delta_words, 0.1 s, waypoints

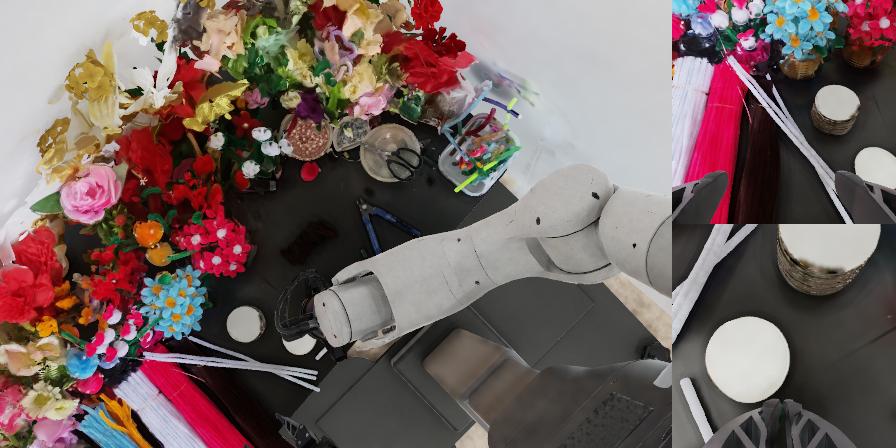R -38 1221 -71, -29 95 -12, -33 2 94, 5. L -104 1105 -239, -48 72 51, 73 0 68, 61. Camera 1269, 0 100 7, 100 0 0

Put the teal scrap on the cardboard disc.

R left 17 down 4 near 16 tipaway 1 ccw 7 tipleft 1 close 5 L near 1 tipaway 0 open 1
